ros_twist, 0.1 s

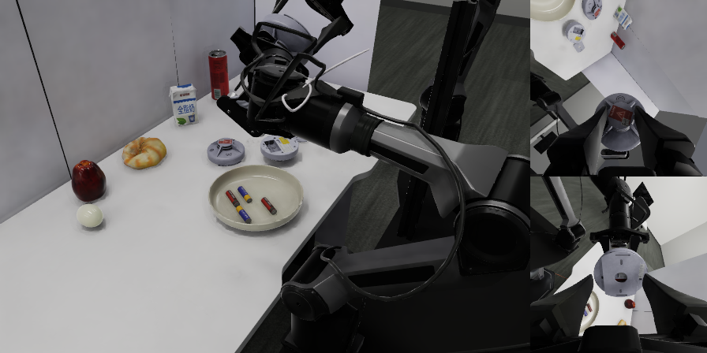R 181 61 409, 5 89 -45, 68 30 67, 77. L 188 122 382, 53 -83 -17, 69 30 66, 42. Camera -159 683 651, 43 -67 -60, -84 -54 -1

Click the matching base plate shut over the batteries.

right_twist: {linear: {x: -0.011, y: -0.061, z: 0.030}, angular: {x: 0.00, y: 0.00, z: 0.00}}
right_gripper: {position: 0.078}
left_twist: {linear: {x: 0.009, y: 0.007, z: 0.004}, angular: {x: 0.00, y: 0.00, z: 0.00}}
left_gripper: {position: 0.020}
